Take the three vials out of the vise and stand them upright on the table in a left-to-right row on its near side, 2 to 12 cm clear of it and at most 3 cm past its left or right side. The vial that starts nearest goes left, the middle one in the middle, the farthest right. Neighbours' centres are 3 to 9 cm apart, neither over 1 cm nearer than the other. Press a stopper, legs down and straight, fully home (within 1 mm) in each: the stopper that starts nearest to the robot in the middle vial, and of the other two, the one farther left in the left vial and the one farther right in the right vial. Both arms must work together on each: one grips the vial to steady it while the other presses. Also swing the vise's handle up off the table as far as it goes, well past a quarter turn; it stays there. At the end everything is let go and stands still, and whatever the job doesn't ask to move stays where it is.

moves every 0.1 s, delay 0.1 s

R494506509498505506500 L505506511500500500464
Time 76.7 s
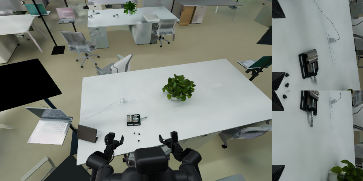C549 R574770361484559579598502519108e609754242 L465769357510558581599502487108e443758238

R488511517496509512500 L511511521500499500464
R484510521497509514500e476515520 L516515527500499500468
R487508519498509513500e488508515 L518515529500500499484e492504528
R490511515497507510500 L517514528e489502527
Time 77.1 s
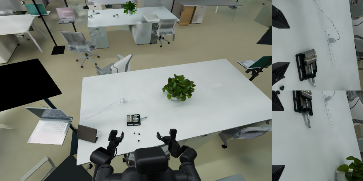C549 R570773367484560578598517507108e600760247 L469774365508558581599502489074e444760245

R488510515497507510500 L514515528500499500500
R488508516498508511500 L516515529
R487508516497508511500e496503511 L518516530
R488509515497508511500e503501511 L517516531500499500500
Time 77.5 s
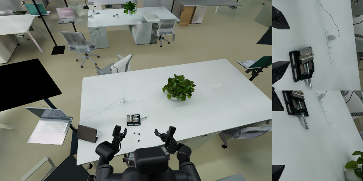C549 R566777372484561577595531495108e593762252 L474780377508558581599501490073e443762255

R489511515497507510500 L517515530e504502528
R488511514497507510500 L518515530e502500528
R487509516497508510500e494503511 L515516530500499500500
R488509516497508510500e499502512 L516516530
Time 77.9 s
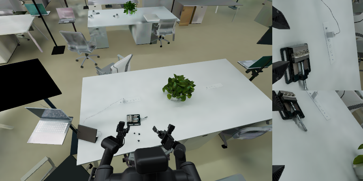C549 R561782379485563576587545480108e589764256 L481787391506557582600501491073e445763267

R487510515497507510500 L517516530
R487511516497508511500 L516516530500499500500
R485511518497510512500e489502513 L516516530
R489509514497508509500e501501512 L513512523e500495523
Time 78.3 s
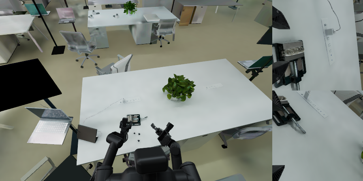C549 R557786384484564575578555469108e585765260 L486793401505557582600501493073e449763275

R486511515497507510500 L510510520e496494521
R485513520496511513500 L506512522500499501500
R482514523496512515500e486501519 L506508514
R482513523496512515500e497500522 L504502505
